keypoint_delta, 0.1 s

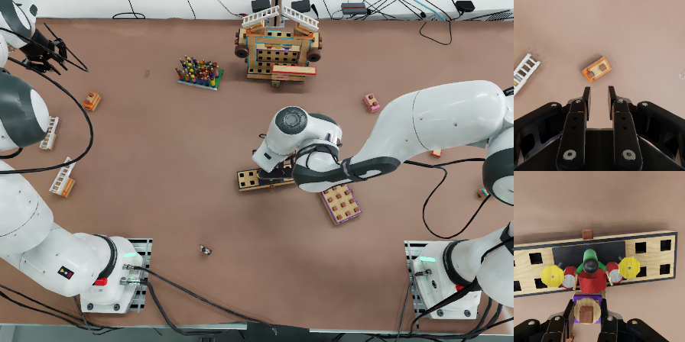R 42 965 369, -9 99 9, -99 -8 -6, 31. L -643 834 639, 0 100 8, 77 -5 63, 23. Camera 1044, -1 95 33, 100 1 0

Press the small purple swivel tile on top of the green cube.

R501506501464496499525501500 L500500500503500503497500497
